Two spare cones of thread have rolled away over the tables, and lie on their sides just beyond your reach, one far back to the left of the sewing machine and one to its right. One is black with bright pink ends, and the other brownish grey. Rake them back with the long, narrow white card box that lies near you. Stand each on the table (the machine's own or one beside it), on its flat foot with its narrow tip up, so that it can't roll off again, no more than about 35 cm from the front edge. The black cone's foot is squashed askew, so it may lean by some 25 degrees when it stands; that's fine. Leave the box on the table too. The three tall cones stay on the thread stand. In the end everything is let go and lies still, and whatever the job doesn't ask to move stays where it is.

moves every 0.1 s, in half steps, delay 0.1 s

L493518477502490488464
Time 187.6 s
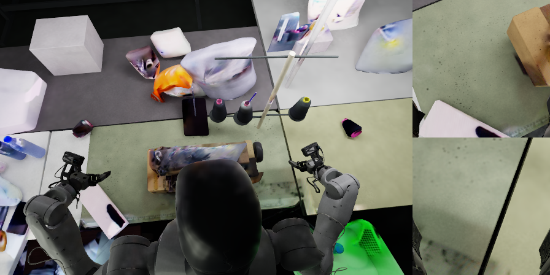C568 R604772339463558573589500545121e597756224 L383739314525560576595497470121e398742205

L487534454503478478464
L489528462501482482475e533496442
L489526462503484482494e528482433
L487538450501480478500
L488534460498484484500
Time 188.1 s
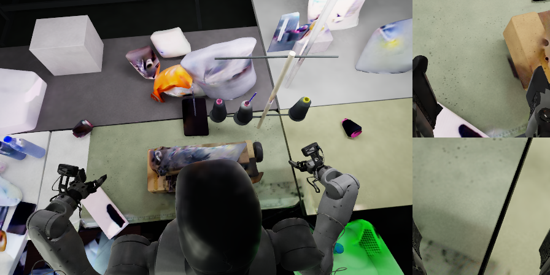C568 R604772339463558573589500545121e597756224 L381745306523555581597483484085e405743196

L489528462502482484500e539490455
L487534452503478478500e552488447
L490536456499484482500
L487530462501482482500
L485534453504476476500
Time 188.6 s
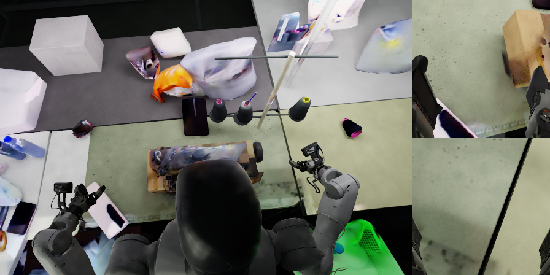C568 R604772339463558573589500545121e597756224 L378752296519550585595468498085e417743186

L487530462503482482500
L487528462503484482500e537494479
L485532451503478478500e546492476
L488532458500482484500
L488530460501482482500
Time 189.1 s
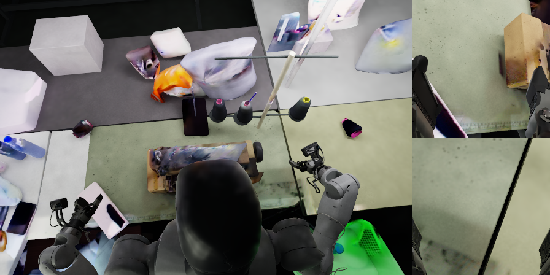C568 R604772339463558573589500545121e597756224 L375761284511545588586451514085e429743181

L485534453504478476500
L487530462501484482500
L488530460503482482500
L485534451503478478500
L488532460500482484500
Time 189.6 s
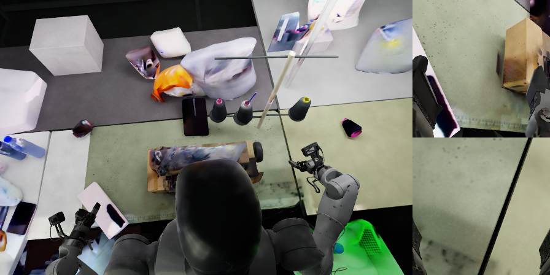C568 R604772339463558573589500545121e597756224 L372768274504541591573436526085e437742179

L487528462501482482500
L485534451504478476500
L488530460503484482500
L488530460502482484500
L485534451503478478500e518486488
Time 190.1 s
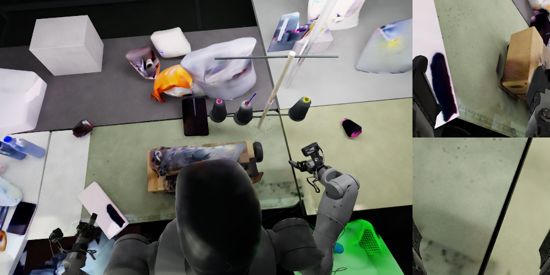C568 R604772339463558573589500545121e597756224 L369775265497539592558426533085e444741178

L488530460501482482500e512486488
L490532460501484482500
L487536454504478476500
L492532460501482482500
L497534463503484482500
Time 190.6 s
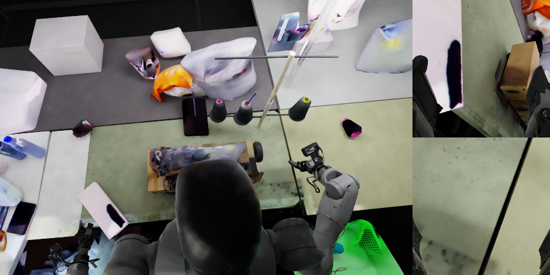C568 R604772339463558573589500545121e597756224 L366783254488539591537417540085e447740177

L496542457507480477500
L499536465505484482500
L513540478508488485500
L523552479513486480500e513504506
L526554478511488479500e512502504
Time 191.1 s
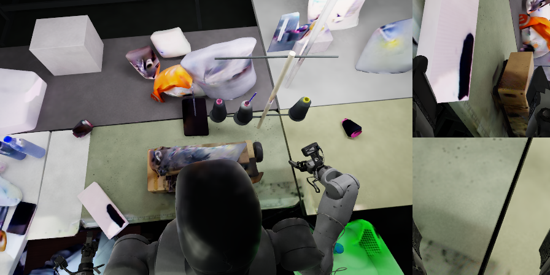C568 R604772339463558573589500545121e597756224 L367793247481534592518409537085e451741179

L532550487513492484500
L540554492516492486500
L545560497516490484500
L531540498512494490500
L524530500509496491500
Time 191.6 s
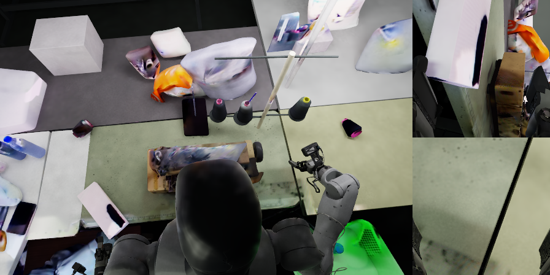C568 R604772339463558573589500545121e597756224 L375804244479526594505404528085e453743182

L522528499509496493500
L524530500509496493500e497504504
L520524499507496493500e494502501
L516520498505498495500
L512514500505500497500
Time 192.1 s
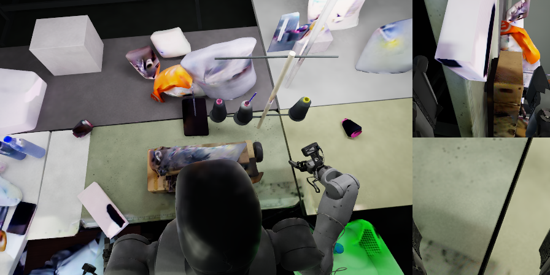C568 R604772339463558573589500545121e597756224 L380810244477521595499402521085e453745183

L510512501505500497500
L506510501
L506510501502498498500
L508508503505498497500
L508508501
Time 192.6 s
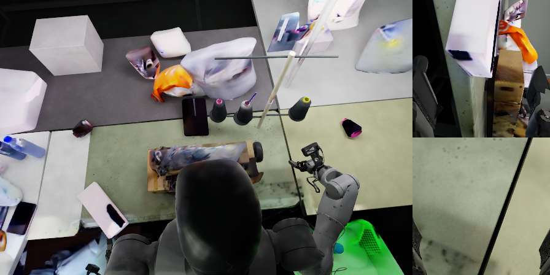C568 R604772339463558573589500545121e597756224 L382813244476518595496402518085e453746185

L508508501
L504504501
hold
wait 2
L495504521
L490510543
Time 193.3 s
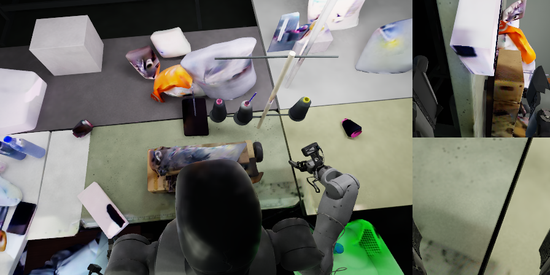C568 R604772339463558573589500545121e597756224 L383815245476518595496402518085e452747186

L486510556
L484510556
L484510554
L486510553
L491506531502500498460
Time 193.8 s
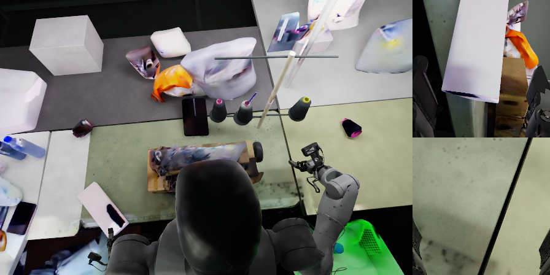C568 R604772339463558573589500545121e597756224 L379818258476518595496402517085e450751190

L496502512502500498460
L498502500500500500460
L498500502500500500460
L498498502500500500460
L500500500500500500460
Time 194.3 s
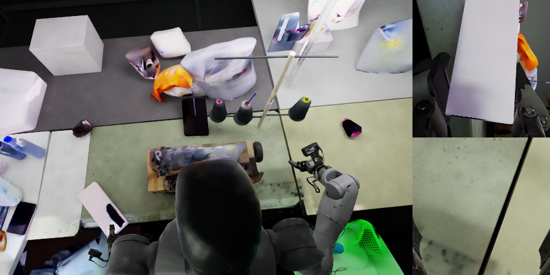C568 R604772339463558573589500545121e597756224 L379818259476517596495401517051e450751191

L500500500500500500460
L493452509
L487406518
L480388541500500500460
L477396561498498498460
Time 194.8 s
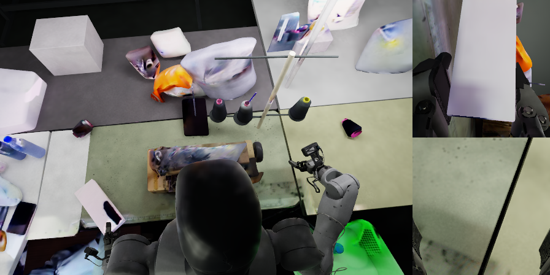C568 R604772339463558573589500545121e597756224 L376805263476519595492402518049e453749188

L476402577498498498460
L478406582499498496460e492490485
L476416592501498496490e475500492
L477424600501500496490
L480446594
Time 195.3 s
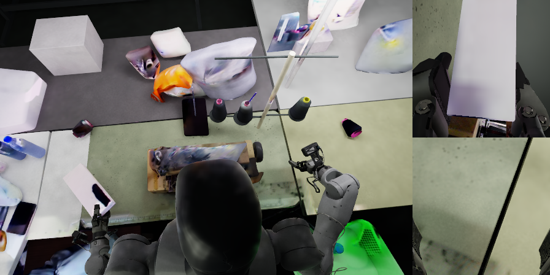C568 R604772339463558573589500545121e597756224 L369785284474524594485403521049e452748187

L482462582502500500490
L481476574
L488478553502500500490
L488482555502500500490
L485490562500500498490
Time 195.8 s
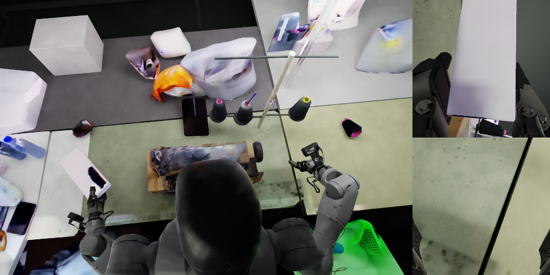C568 R604772339463558573589500545121e597756224 L365781300473525593484404521049e444754194

L483486576500500498490
L486488555
L488488557
L482492564500500498490
L483486576
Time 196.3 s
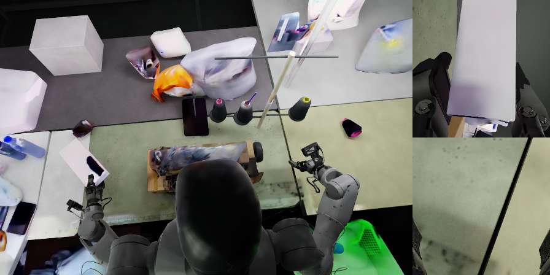C568 R604772339463558573589500545121e597756224 L361780315473526593482404522049e437758203

L486486555
L488490555502500498490
L483494562
L483486576502500498490
L486488555
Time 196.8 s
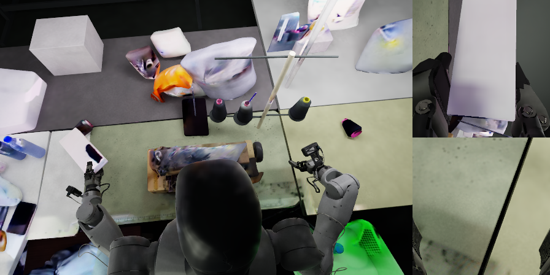C568 R604772339463558573589500545121e597756224 L357778330473527593480404522049e430760215

L486488555500500498490
L482492564
L480484578
L488488555502500500490
L486488553500498498490
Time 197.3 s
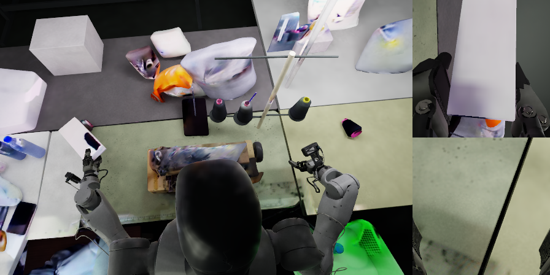C568 R604772339463558573589500545121e597756224 L353777345473527592479405522049e423761228

L483492562
L481484576502500498490
L486486556
L486486556
L482490564500498498490
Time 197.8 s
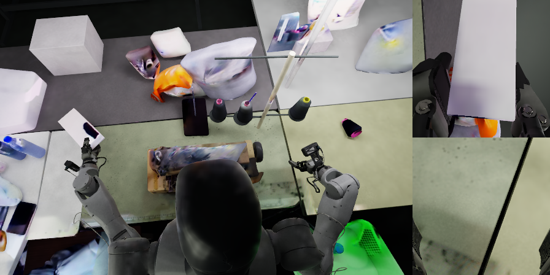C568 R604772339463558573589500545121e597756224 L349777359473529592477406523049e417758240

L481484572
L486484555
L487488547
L488492543500500500490
L490488539
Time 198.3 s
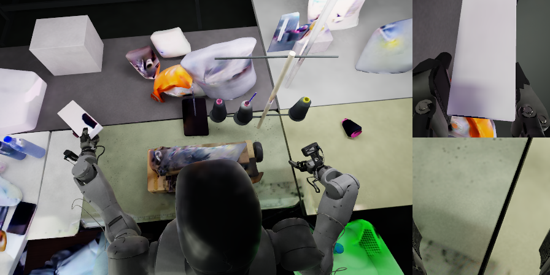C568 R604772339463558573589500545121e597756224 L346776371473530591475406523049e413754251

L491486533
L494490525502498500490
L495492521
L495492518
L498492516
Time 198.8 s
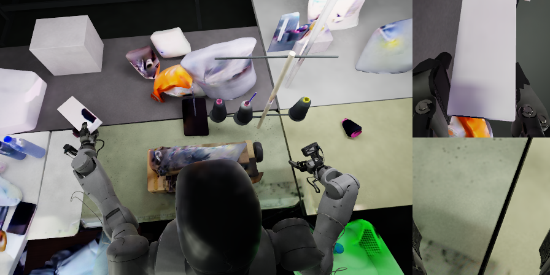C568 R604772339463558573589500545121e597756224 L344775377472531591474406524049e411750258

L496490514
L496492514
L496492514
L496492512500500500490
L497490508
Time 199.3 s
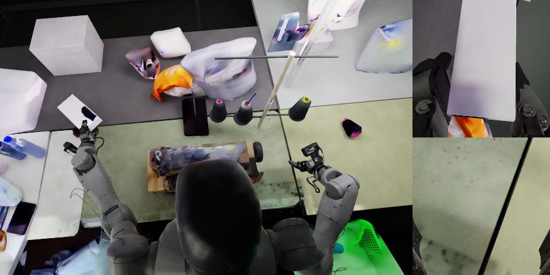C568 R604772339463558573589500545121e597756224 L343775380472531591474406524049e410749260

L497492504
L500494502
L500496502
L500496502
L500496502
L500496500
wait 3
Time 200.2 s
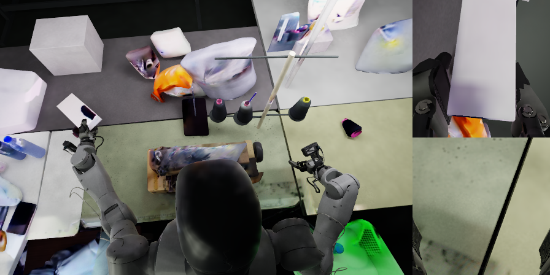C568 R604772339463558573589500545121e597756224 L343774381472531591474406524049e410748261

hold
L497526508498500498490
L494552513496500497490
L496568516493500495490
L495566518493498495490
L508548499494498497490
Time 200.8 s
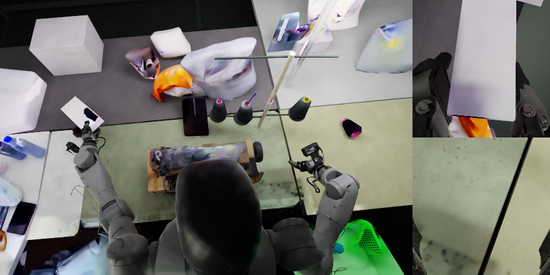C568 R604772339463558573589500545121e597756224 L342784383472533590473407526049e409745264

L521534481494500497490
L536518459
L542504446
L535504453
L534504450
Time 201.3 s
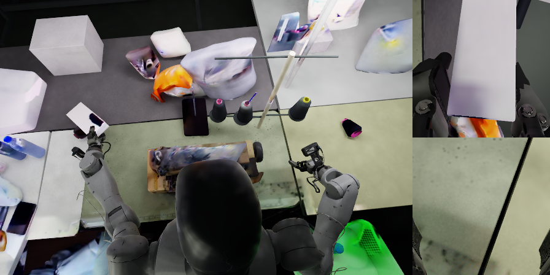C568 R604772339463558573589500545121e597756224 L349788375473535589472408528049e414752256

L537502441
L532504450
L528506448
L533504440
L526506449
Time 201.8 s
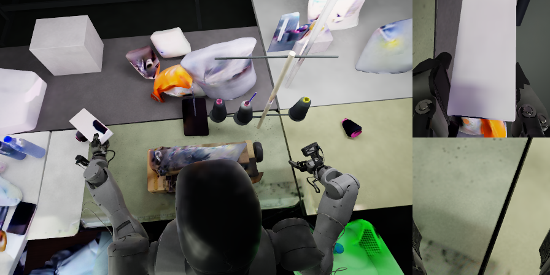C568 R604772339463558573589500545121e597756224 L356786365473535589472408528049e421759245

L526506447
L530504436
L524506447
L520508444
L526504435
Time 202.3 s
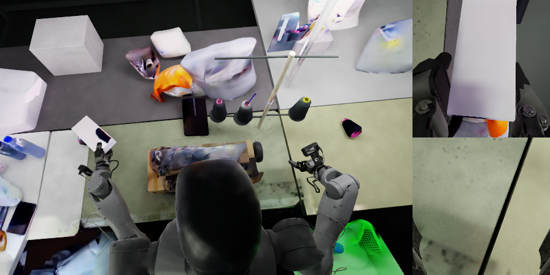C568 R604772339463558573589500545121e597756224 L363784351472535590472408527049e429762231

L518508450
L518510450
L521506438
L522476433
L519450438e535496457
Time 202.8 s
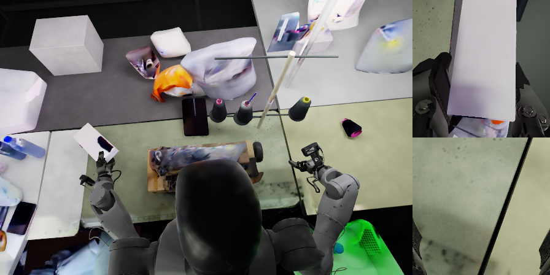C568 R604772339463558573589500545121e597756224 L368782339473535589472408528049e434762221

L487446452500510500490e489492468
L457456463502520502490
L440472467499518504490
L438486471500520502490
L435494472502522500490
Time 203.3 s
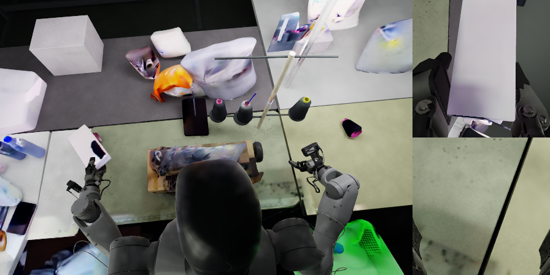C568 R604772339463558573589500545121e597756224 L362772329487535593477408531049e425759213

L429496471500520502490
L456500481500512502490
L464500487500510500490
L469500489500512498490
L461496488500510500490
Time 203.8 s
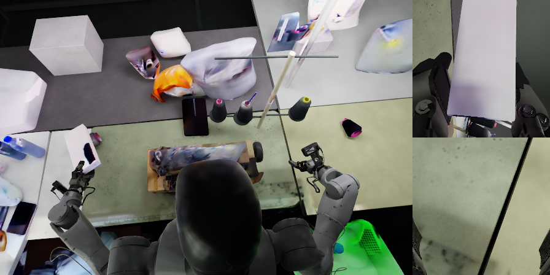C568 R604772339463558573589500545121e597756224 L351771324500534594482408534049e411754212

L471494492500508500490
L477498493500506500490
L481496495502506500490
L482498495
L484496496500504500490
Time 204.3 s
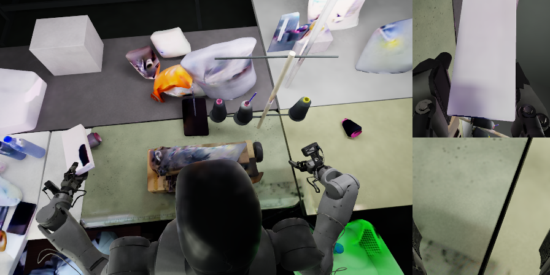C568 R604772339463558573589500545121e597756224 L346771323505534594485407534049e404750213

L488496496
L488496496500504500490
L488498496
L490498499
hold
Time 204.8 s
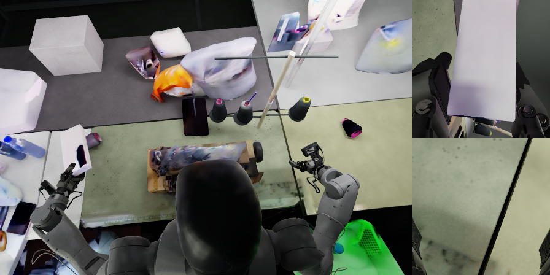C568 R604772339463558573589500545121e597756224 L343771322508535594487407535049e401748214

hold
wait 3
L504506529502498500490
L506514557
L512518570502496500490
L510518572502494500490
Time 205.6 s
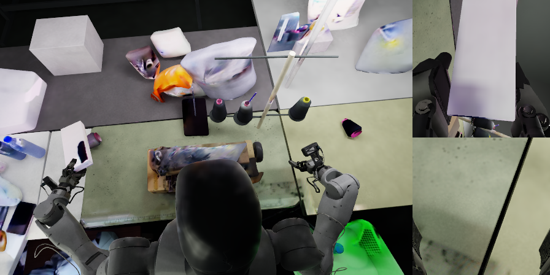C568 R604772339463558573589500545121e597756224 L343772329506534594486407534049e400749219

L512516572502494500490
L512516572502496500490
L512516572502496500490
L511516574502494498490
L512516572502494498490
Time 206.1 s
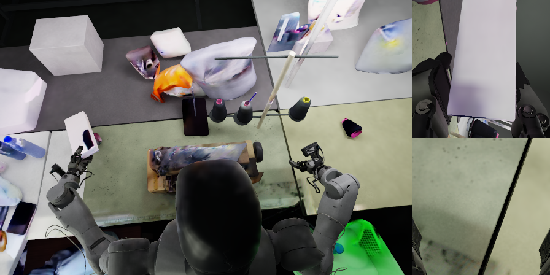C568 R604772339463558573589500545121e597756224 L345776347501532595485406532049e401751232

L510520572502496500490
L508524570502496500490
L509524562500496500490
L503540549
L494558538
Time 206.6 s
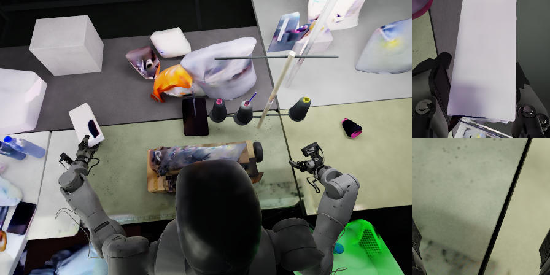C568 R604772339463558573589500545121e597756224 L347783364497530595484406530049e402748247

L495544519
L494542515
L489552517
L506540485
L523510451498502498490
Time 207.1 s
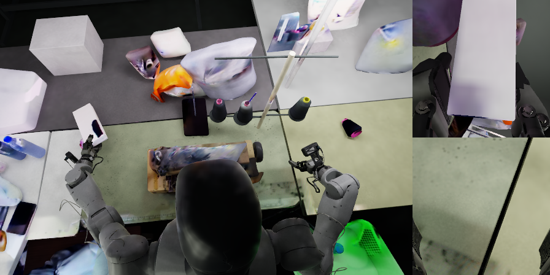C568 R604772339463558573589500545121e597756224 L346795367497531595483406530049e400745254

L525500441500504502490
L525504437500506500490
L528504431
L525504437498504500490
L524506435498504502490
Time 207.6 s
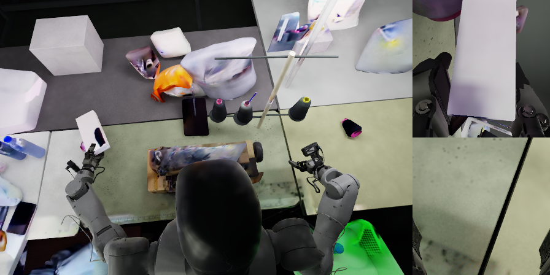C568 R604772339463558573589500545121e597756224 L351793354501530595485406530049e405752239

L522504431498506500490
L520504436
L518506434496504499490
L519506428
L516506434498504500490e524506449
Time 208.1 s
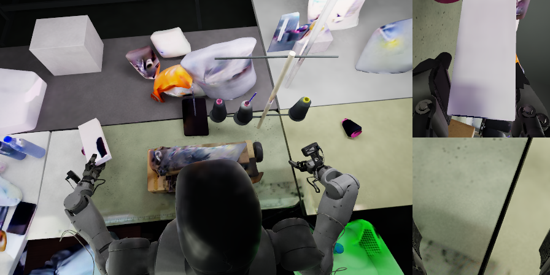C568 R604772339463558573589500545121e597756224 L356791339505530595487406530049e408755225

L514508431
L513506425496504499490
L512508431
L508508430496504499490
L509508425
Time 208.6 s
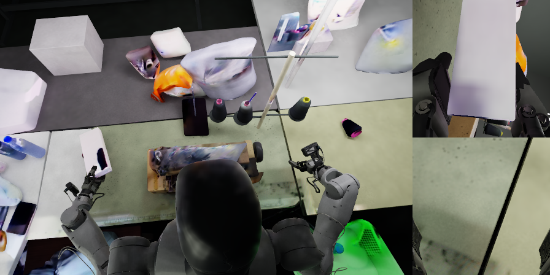C568 R604772339463558573589500545121e597756224 L360790322509529595489405530049e413754211

L506508430496502499490
L506508430496502499490
L505508424496504497490
L502510432
L500510431496502499490
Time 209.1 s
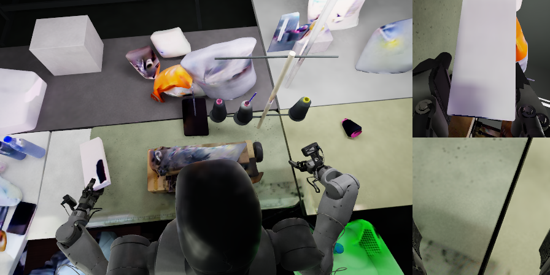C568 R604772339463558573589500545121e597756224 L362788306513529595490405530049e416752201

L499510423496504499490
L499510441
L496510445
L497510435494502499490
L496504420494502499490
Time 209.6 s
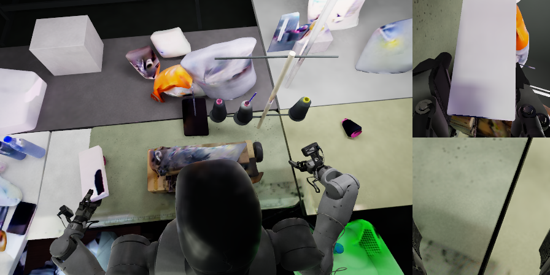C568 R604772339463558573589500545121e597756224 L362787293516528594491405530049e417749195

L494498420494502499490
L485460435496504499490
L477424452498506500490
L441414475506516503490
L411430487509526505490e376440532
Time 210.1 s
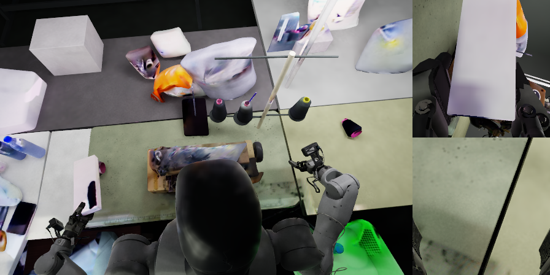C568 R604772339463558573589500545121e597756224 L358777279523529593492405532049e414743188

L432464496506514503490e409454527
L474492496
L503510494
L501504496
hold
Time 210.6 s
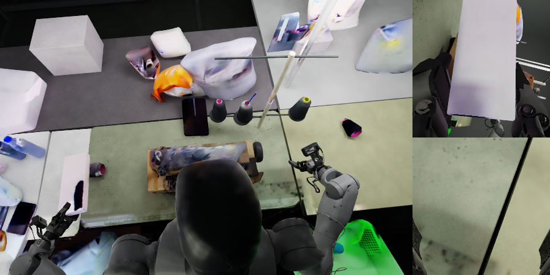C568 R604772339463558573589500545121e599754225 L349770277530526592496404529049e400736192

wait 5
R488460498488496510464 L514468530502506500490
R476418496479490521464 L527436561504512501490
R476394498477486521475e620408524 L535414580506516503490
R478396499475488519494e613396527 L535416580506516503490e463464505
R478404497473486518500 L535418578508516501490e459460506
